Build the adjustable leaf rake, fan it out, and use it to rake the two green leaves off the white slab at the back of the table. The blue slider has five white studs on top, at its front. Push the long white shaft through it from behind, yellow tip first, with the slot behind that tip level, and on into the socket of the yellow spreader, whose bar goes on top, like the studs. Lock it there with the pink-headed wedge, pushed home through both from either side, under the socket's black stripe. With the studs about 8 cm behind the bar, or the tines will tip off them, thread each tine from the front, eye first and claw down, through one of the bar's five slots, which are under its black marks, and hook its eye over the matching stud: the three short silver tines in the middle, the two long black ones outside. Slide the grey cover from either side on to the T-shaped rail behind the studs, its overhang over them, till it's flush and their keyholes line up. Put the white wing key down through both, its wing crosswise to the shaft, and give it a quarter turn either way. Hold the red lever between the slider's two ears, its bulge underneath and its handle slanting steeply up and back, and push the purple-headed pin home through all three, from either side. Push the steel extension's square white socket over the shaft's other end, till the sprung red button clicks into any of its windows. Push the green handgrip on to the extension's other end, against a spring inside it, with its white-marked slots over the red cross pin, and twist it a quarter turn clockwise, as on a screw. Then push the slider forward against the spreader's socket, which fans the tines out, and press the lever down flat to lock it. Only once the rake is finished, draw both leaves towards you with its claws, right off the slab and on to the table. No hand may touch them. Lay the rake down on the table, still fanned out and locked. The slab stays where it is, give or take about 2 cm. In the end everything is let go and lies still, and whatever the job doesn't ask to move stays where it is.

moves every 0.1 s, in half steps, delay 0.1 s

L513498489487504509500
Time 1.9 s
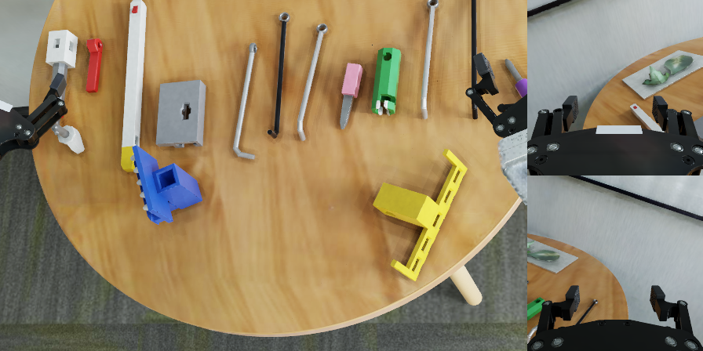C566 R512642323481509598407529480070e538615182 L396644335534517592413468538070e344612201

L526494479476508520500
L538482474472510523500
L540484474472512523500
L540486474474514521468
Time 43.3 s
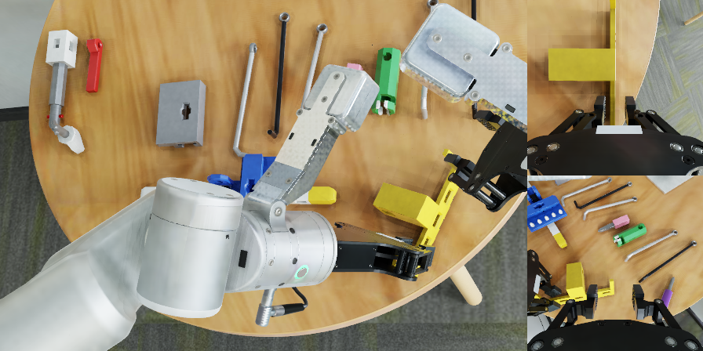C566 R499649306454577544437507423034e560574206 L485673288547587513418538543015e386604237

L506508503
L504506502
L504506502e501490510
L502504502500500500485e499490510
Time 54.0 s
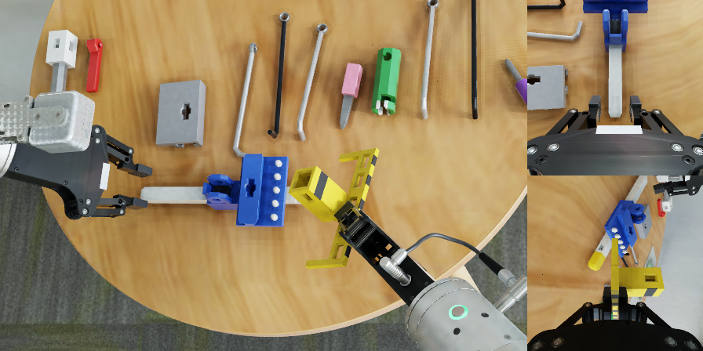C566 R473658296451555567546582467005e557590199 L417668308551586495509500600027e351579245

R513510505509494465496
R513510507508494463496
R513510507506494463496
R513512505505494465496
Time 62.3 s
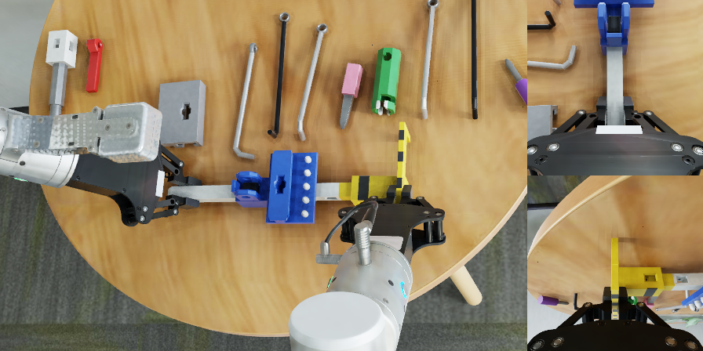C566 R482670302507577564599499490005e541589223 L428675307551586496508500600014e359582247

R486502503
R488502503500496500496
R492502501
hold
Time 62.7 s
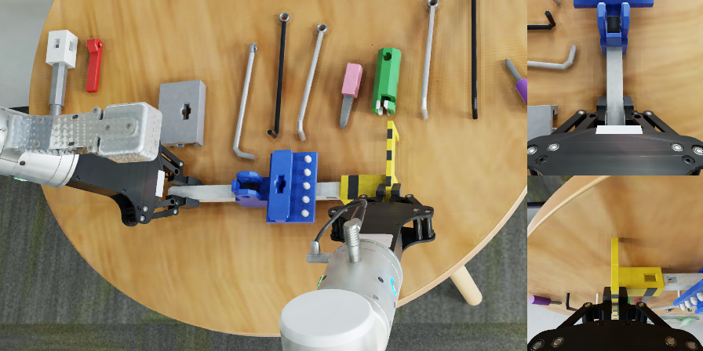C566 R479670303505577564600500492005e540589223 L428675307551586496508500600014e359582247

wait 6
R494500501
R488500499 L502498498
R488500499
R490500499
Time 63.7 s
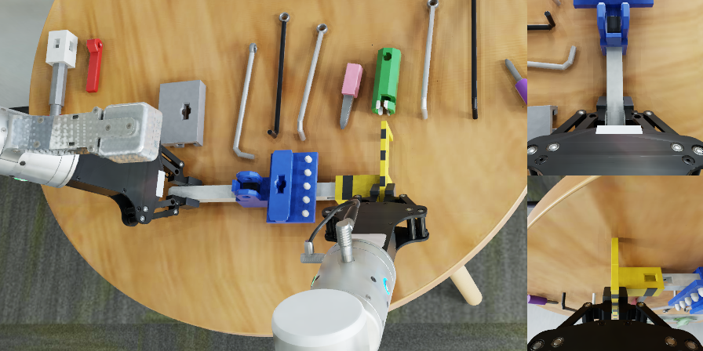C566 R477670303505577564600499493005e539589224 L429675307551586496509500600014e359582247

R490500501
R488500501
R486500501
R488500501
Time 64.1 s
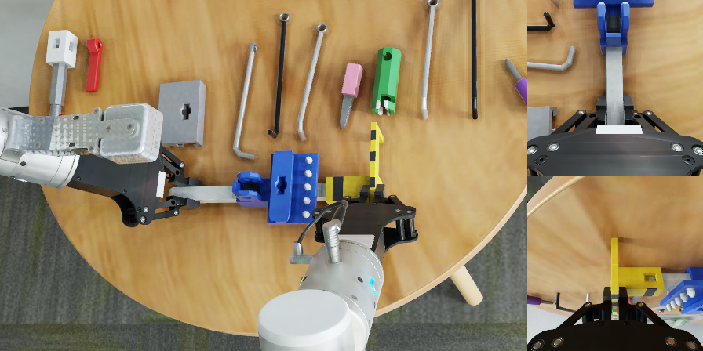C566 R476670303506577564600499492005e537590225 L429675307551586496509500600014e359582247

R486500501
R488500501
R486498501
R486498501
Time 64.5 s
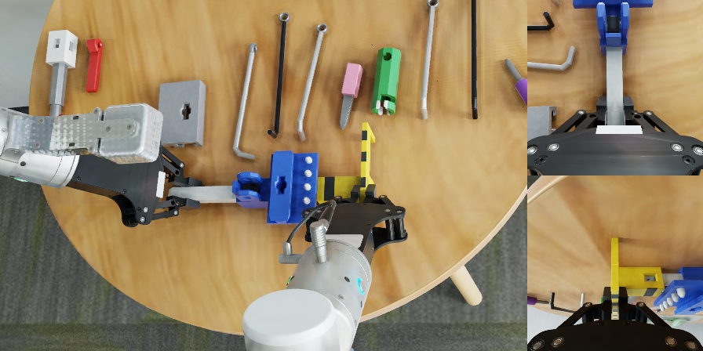C566 R474670303506577564600499492005e535590226 L428675307551586496509500600014e359582247

R488498501
R490500501 L504500498
R490498499 L506500497
R490498499 L506500497
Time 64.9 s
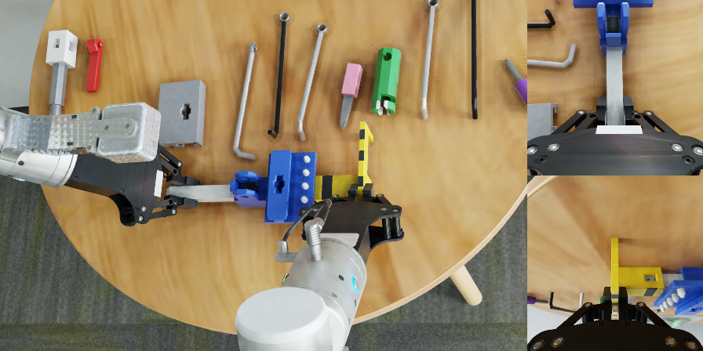C566 R473670303507577564600498492005e535591226 L428675307551586496508500600014e359582247

R492498499 L506500497
R492498499 L506500497
R492498499 L506500497
R492498499 L506500497
R496500498 L506500497
R500500500500500500496 L506500497
R498500498500500500514 L506500497
R498498498500500500512 L506500497
R498498498500500500510 L506500497
hold
R499476492 L498498504
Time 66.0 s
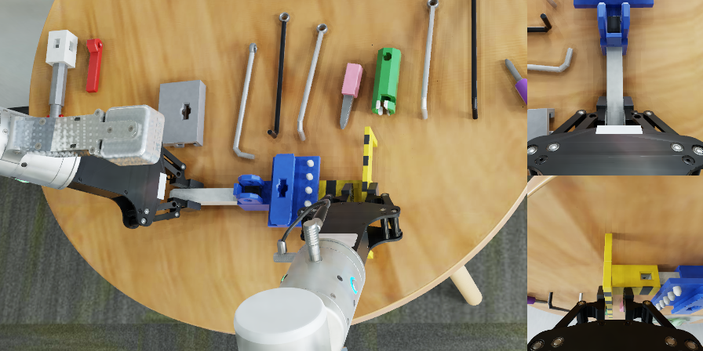C566 R473670303507577564600498492015e535590226 L429675306551586495509500600014e359582248

R499454486
R484464506
R472486523
R465502530e461494528
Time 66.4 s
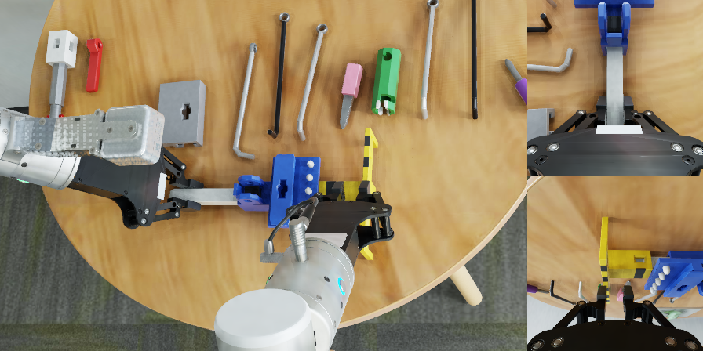C566 R470665303506577563600498492015e534589228 L429675306551586495509500600014e359582248

R465504530e459494528
R478512522502500498484
R489522509500500500484
R496528500500500500492
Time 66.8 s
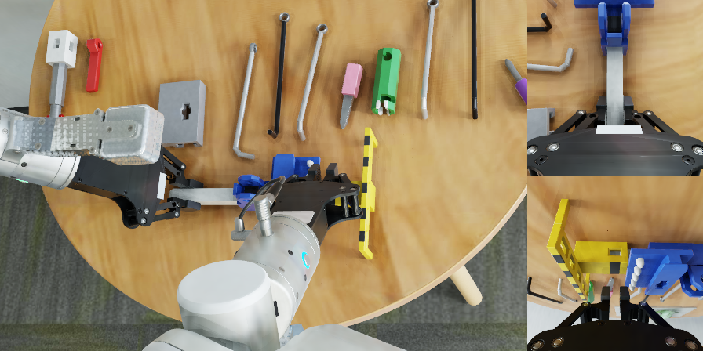C566 R465667308506577564600498492000e528589231 L429675306551586495509500600014e359582248

R496528498
R488520497
R482508500
R478504498
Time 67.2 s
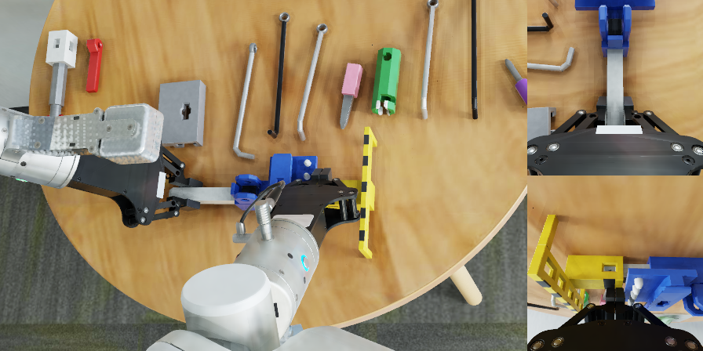C566 R463670308506577564600498492000e525591232 L429675307551586495509500600014e359582248

R478502500
R478502500
R478502500e479494512
R480502500e481492512
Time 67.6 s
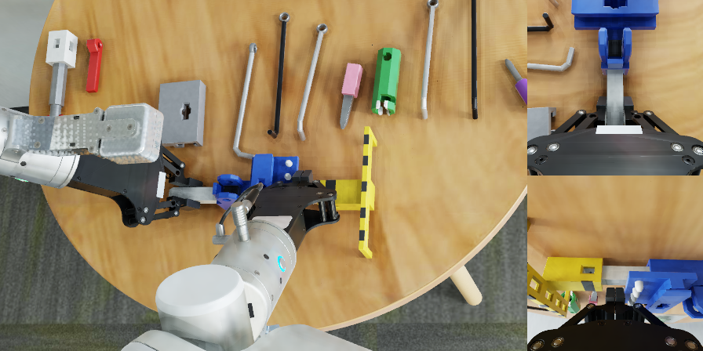C566 R458671308506577563600498492000e521591233 L429675307551586496509500600014e359582248

R480498502
R490498501
hold
R510484501
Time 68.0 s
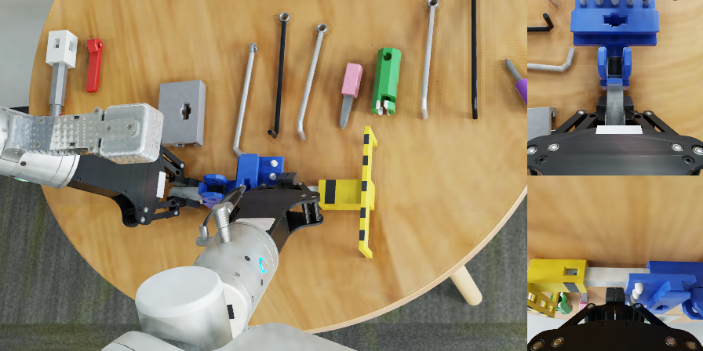C566 R456671308506577564600498493000e519590234 L429675307551586496509500600014e359582248

R516470500
R518440502
R516420500
R508442503e519462510
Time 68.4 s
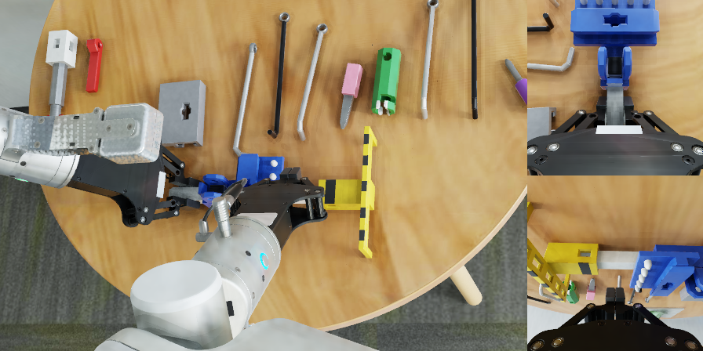C566 R458661308507577563600498492000e522587235 L429675307551586496509500600014e359582248

R502476504e507478509
R504496502
hold
hold
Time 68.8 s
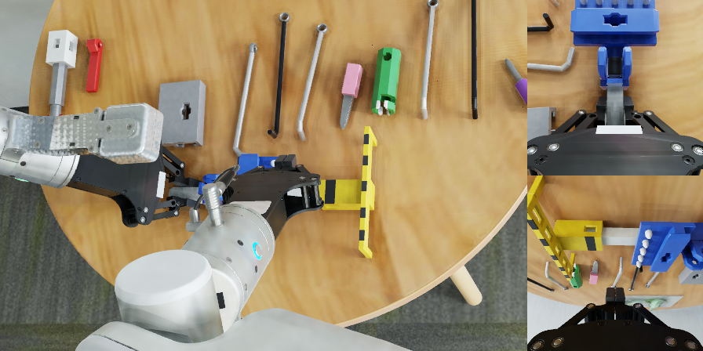C566 R459658308506577564600498492000e525584235 L429675307551586496509500600014e359582248

hold
R514490503503512512500
R527478507506522523500
R533474507507524529500
R533476507507524529500
R533476507507524529500
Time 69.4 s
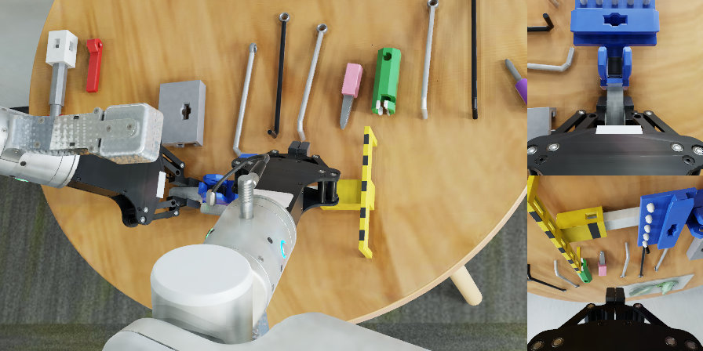C566 R464653310503574567596517477000e531584232 L429675307551586496509500600014e359582248

R533476507507524529500e538494478
R533476507507524529500e536494478
R531474509507524529500
R527480507505524530500
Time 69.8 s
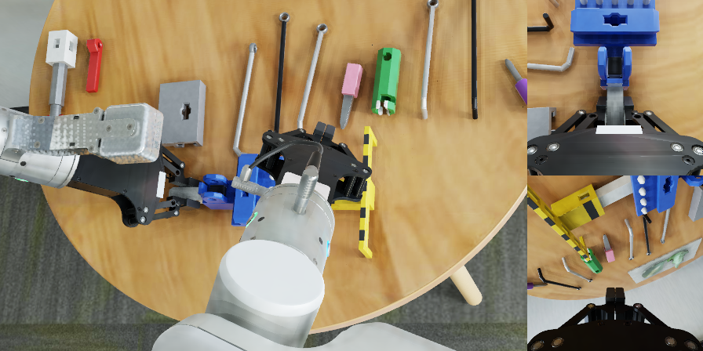C566 R470648312499571571585538463000e538585227 L429675307551586496509500600014e359582248

R527486507503524530500
R523488508503524530527
R523488508503526530527
R517494506501524530522
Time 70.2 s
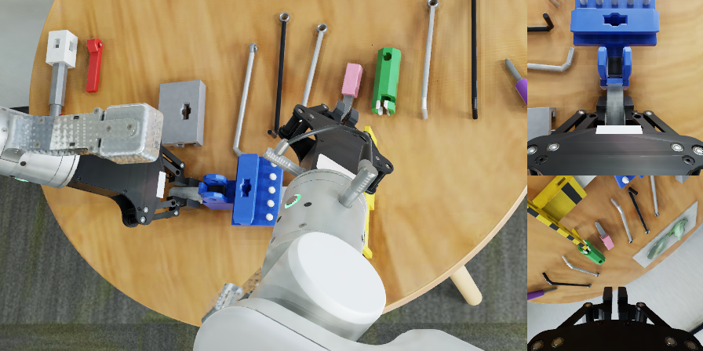C566 R474645314497568573567556451022e542587222 L429675307551586496509500600014e359582248

R517496508501524530506
R515498509499526528500
R513502509499526528500
R507504511499526528500
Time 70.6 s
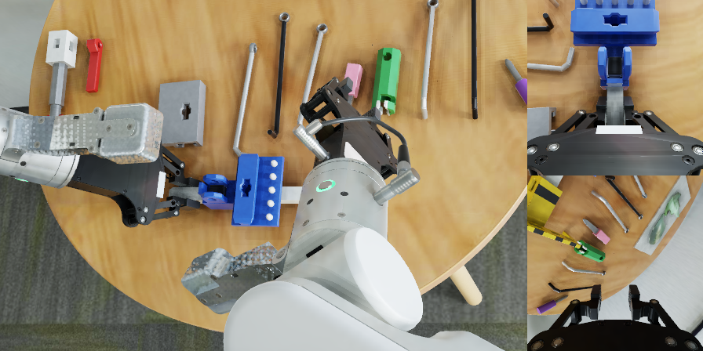C566 R477643316495567574544568441027e543591219 L429675307551586496509500600014e359582248

R507508509497528528500
R505508512497528528500
R505508512499526528500
R503508510499526528500
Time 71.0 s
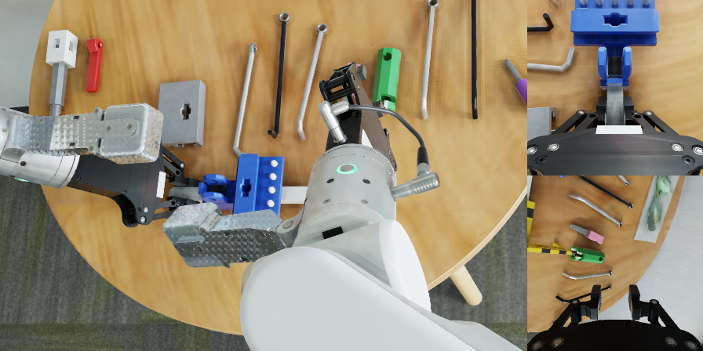C566 R478644318496567574518573434027e540596217 L429675307551586496509500600014e359582248

R505508508497528528500
R505508510497528530500
R505508512497526530500
R505510510497526528500
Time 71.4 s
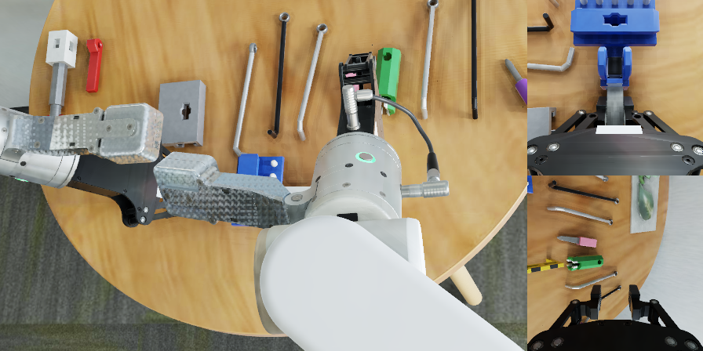C566 R479645320496567574490573432027e536602214 L429675307551586496509500600014e359582248

R505508510499528528500
R503510508499528528500
R503512508497526528500
R503514508495526529500
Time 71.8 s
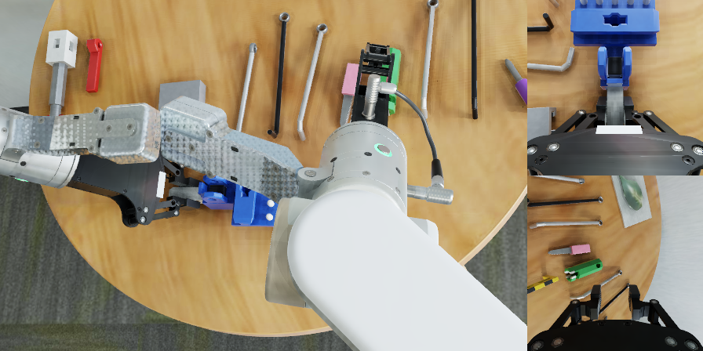C566 R480646323497567574464568436027e530608211 L429675307551586496509500600014e359582248

R503514510497528528500
R499518510497530528500
R495522509495530529500
R493524509493528527500
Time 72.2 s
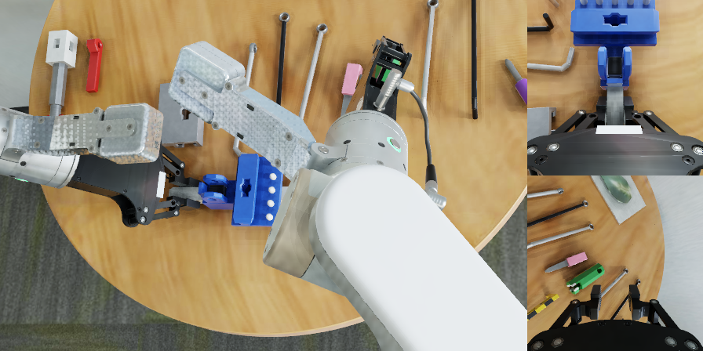C566 R481649325498568573439558445027e521614209 L429675307551586496509500600014e359582248

R491524509494530525500
R487528509494530525500e417526492
R480534506492530525500e413520493
R480538506492532525500
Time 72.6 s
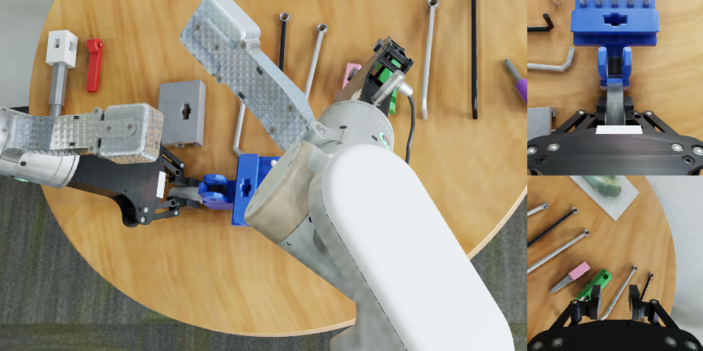C566 R479653328502570571421545458027e506618208 L429675307551586496509500600014e359582248

R479538508492532525500
R477542508492532523500
R475542509492534523500
R473540507492530521500
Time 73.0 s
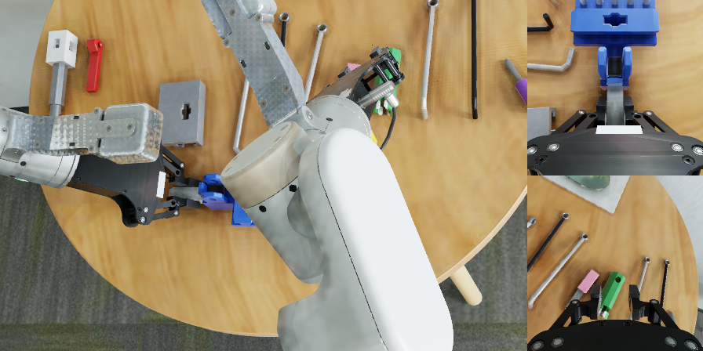C566 R475660330507574567407530478027e492618209 L429675307551586496509500600014e359582248

R481530508493524515500
R489522509497520510500
R490510505498510504500
R492510503498508504500
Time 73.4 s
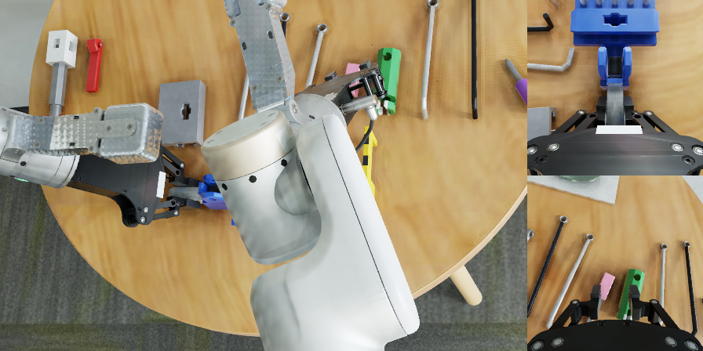C566 R473665331510576564403521491027e489616213 L429675307551586496509500600014e359582248

R490510505499510506500
R492514505498512504500
R492512505498510504500
R492512505499510506500
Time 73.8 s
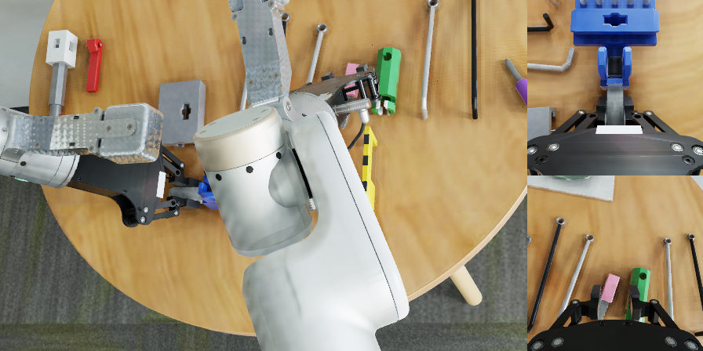C566 R471667332512577562401517498027e489614216 L429675307551586496509500600014e359582248

R492510505498510504500
R494506503
hold
hold
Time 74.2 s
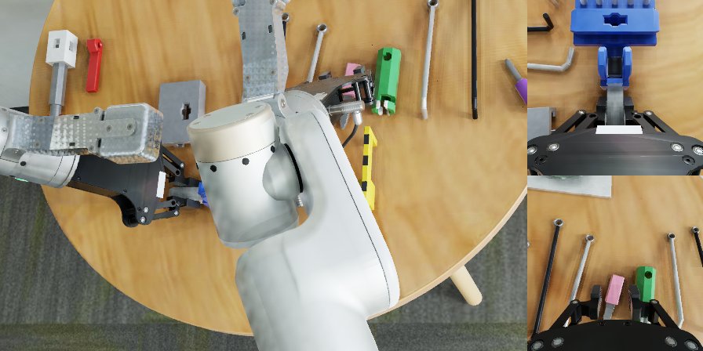C566 R470668333514578561401515502027e490613218 L429675307551586496509500600014e359582248

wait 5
R503510508502492502500
R503518514504488502500
R515522513502488498500
R509514507500492498500e537492512
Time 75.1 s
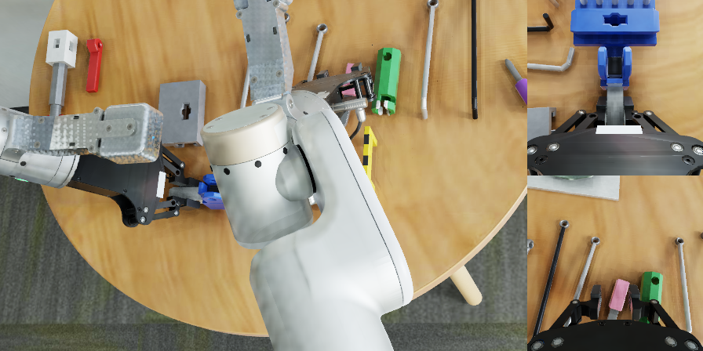C566 R469671334508577563401514496027e493612219 L429675307551586496509500600014e359582248

R509510507e532490515
R513508511502498496500
R509512511
R507510507500498500500
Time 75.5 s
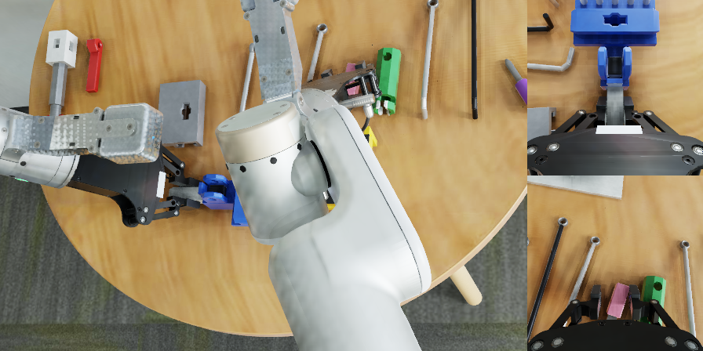C566 R470673336507577563401514494027e496611221 L429675307551586496509500600014e359582248

R505508506500498500495
R505508506502500500495
R504508504500500500474e513492509
R502504500500500500477e513492509
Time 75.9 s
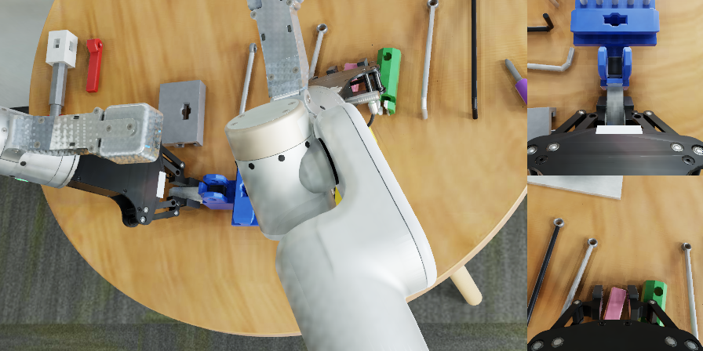C566 R470675337506577563401512494013e497610222 L429675307551586496509500600014e359582248

R510498503502500496487
R506500501500500498487
R502500502500500500488
hold
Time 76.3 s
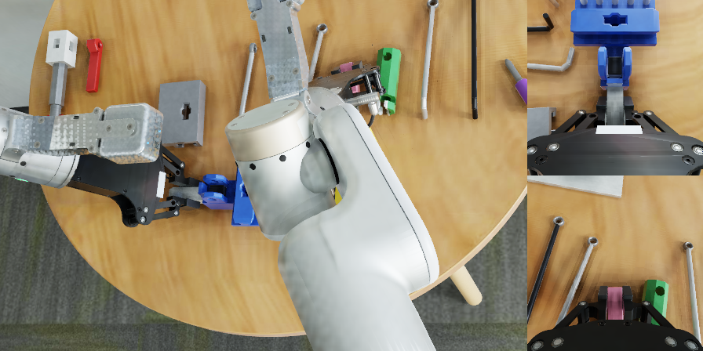C566 R471675337507577564401514494013e498609222 L429675307551586496509500600014e359582248

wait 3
R494490484494504503490
R489480471491508507490
R483484468491510509490
R483498468493510509490
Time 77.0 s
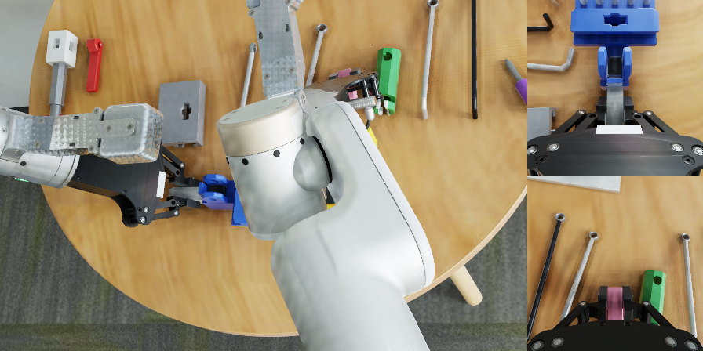C566 R470672333507580560401511498013e498611221 L429675307551586496509500600014e359582248

R483504470493508509490e505506493
R487504475493506507490e512500499
R501498490
R499498492498502500490
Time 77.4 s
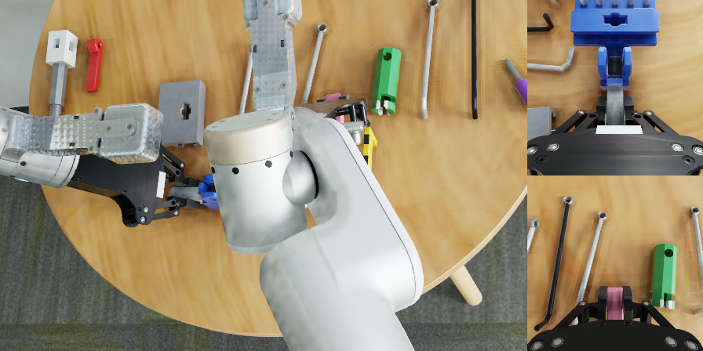C566 R467673328506583556400506502013e498612219 L429675307551586496509500600014e359582248

R499504488
R496506484e516502498
R496506484498502502490e520500500
R505502489
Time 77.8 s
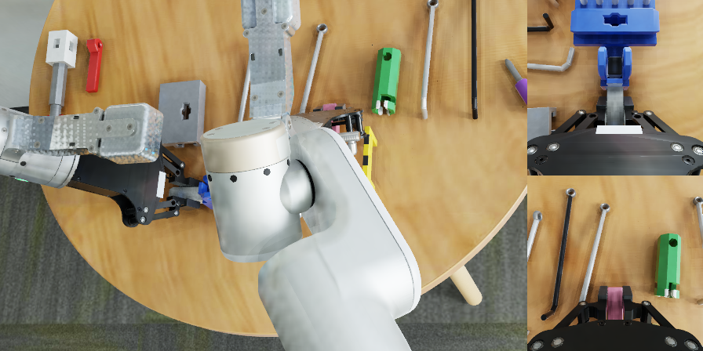C566 R466675325506584554400505503013e499612219 L429675307551586496509500600014e359582248

R502498496
hold
hold
hold
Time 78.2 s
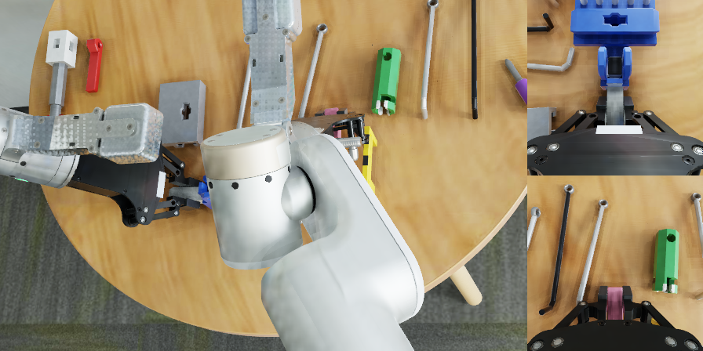C566 R466674325506584554400505503013e500613218 L429675307551586496509500600014e359582248

hold
R502500496
R501502494502500498490
R501502490
R501502486502500498490
R500502484e524502496
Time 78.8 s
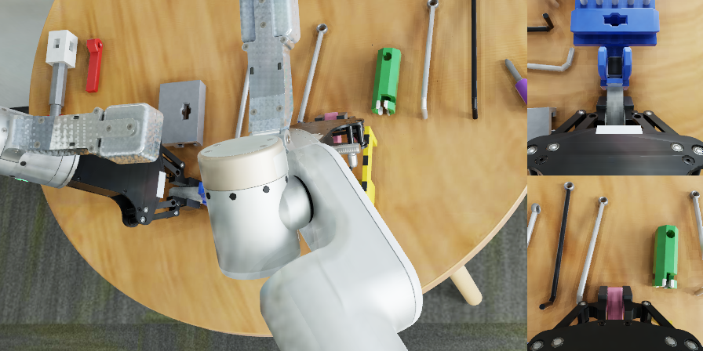C566 R466674323507583555400506504013e501614217 L429675307551586496509500600014e359582248

R500502484e526500497
R507498491
R501498490
R500502484
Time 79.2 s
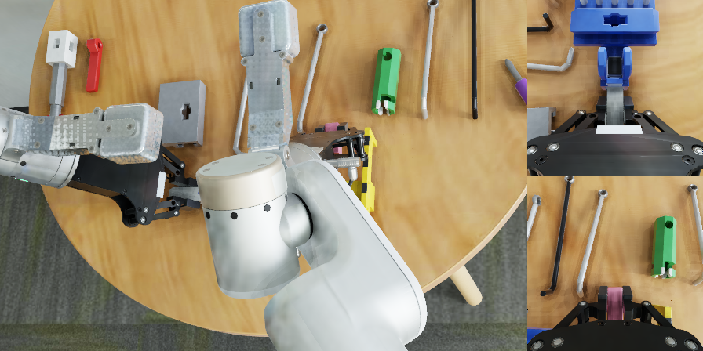C566 R466674320507583556400506504013e504614216 L429675307551586496509500600014e359582248

R499500486
R501500486e518500498
R501500486e520498498
R503500490
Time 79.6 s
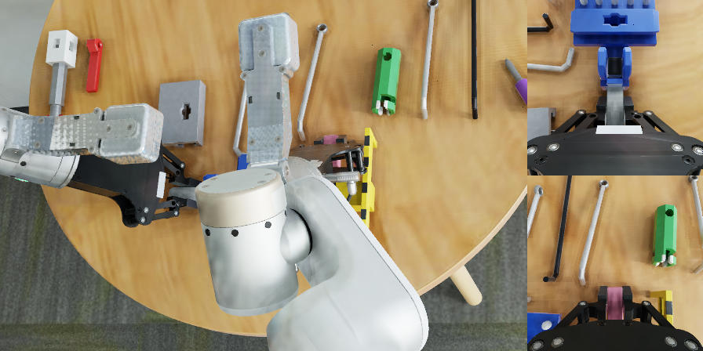C566 R466675317507583555400506504013e506615214 L429675307551586496509500600014e359582248

R501500488
R501500486
R501500486
R501500486
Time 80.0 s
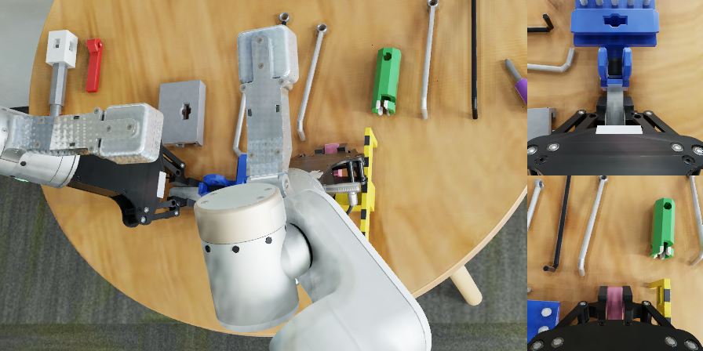C566 R466674315507583556400506504014e508616213 L429675307551586496509500600014e359582248

R500500484e516500496
R499500486e516498498
R501500494
hold
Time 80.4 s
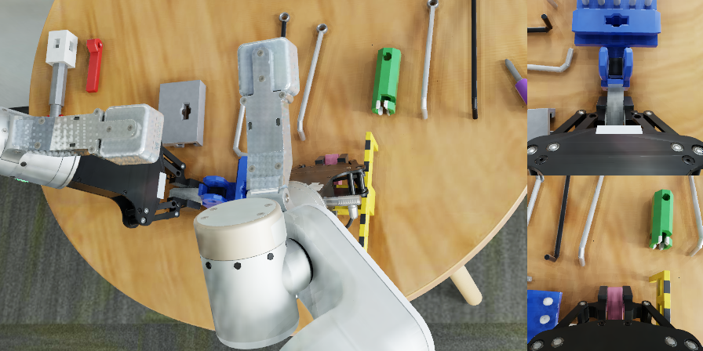C566 R466674313507583556400506504014e509616212 L429675306551586495509500600014e359582248

hold
hold
L500500500500500500514
hold
hold
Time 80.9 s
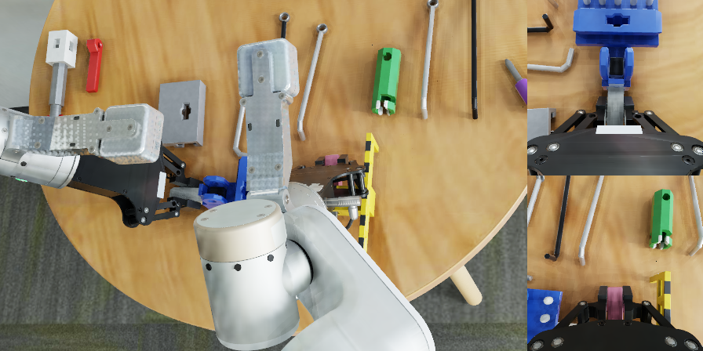C566 R466675312507583556400506504014e510616212 L429675307551586496509500600024e359582248

L502500496498502500494
L508500495498502500491
L516500494500502500493
L519500492
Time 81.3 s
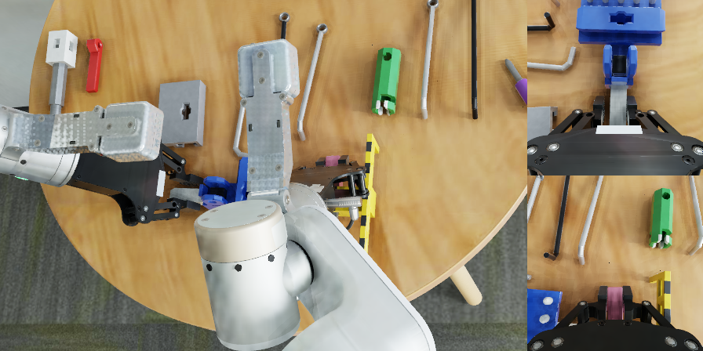C566 R466675312507583556400506504014e510616212 L429675307551586496509500600019e360582248

Re511492509 L520500494
Re511492509 L516500494
L516500494
L516500494
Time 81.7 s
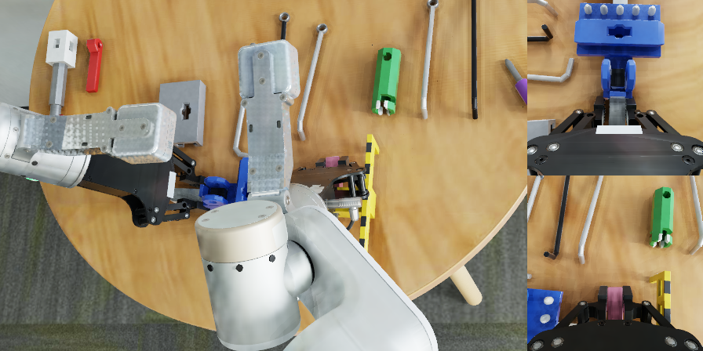C566 R466675312507583555400506504014e511615213 L432675306551586496509500600018e361582248

L516500494
L512500495
L506500495
L504500496
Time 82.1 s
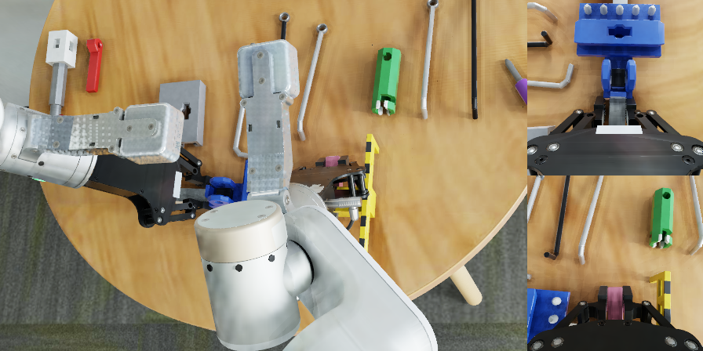C566 R466675312507583555400506504014e511615213 L433675306551586496509500600018e361582248

L504500496
L504500496
L504500496
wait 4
R500500500500500500514 L500500500500500500508
R500498500500500500506 L500500500500500500508
L500500500500500500506
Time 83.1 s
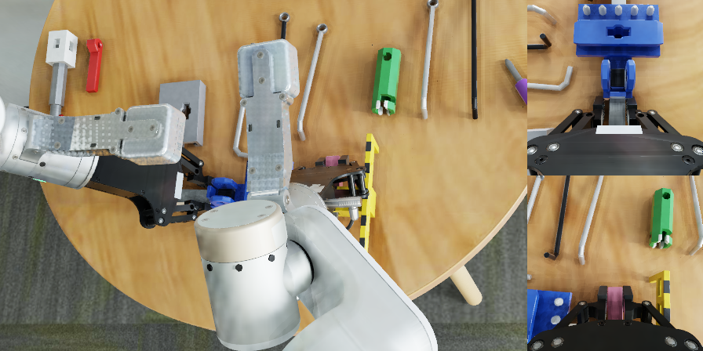C566 R466675312507583556400506504021e511615213 L433675306551586495509500600024e361582248

hold
R496472484 L496490500
R495446470 L490482501
R494456477 L490482503
